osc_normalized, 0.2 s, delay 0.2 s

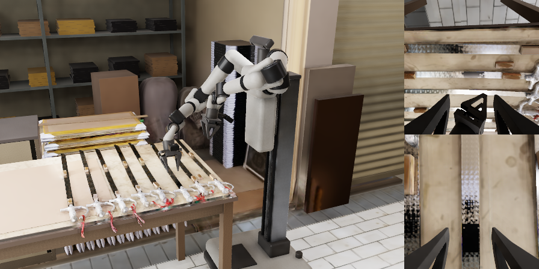R 471 79 38, 1 50 -87, 100 -3 0, 45. L 287 48 170, 19 0 -98, 1 100 0, 46. Camera 934 1689 819, -33 -88 -34, -94 35 0

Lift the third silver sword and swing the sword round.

[0.000, -0.001, 0.002, 0.000, 0.000, 0.000, -0.01, 0.000, 0.000, 0.000, 0.000, -0.001, 0.000, -0.01]
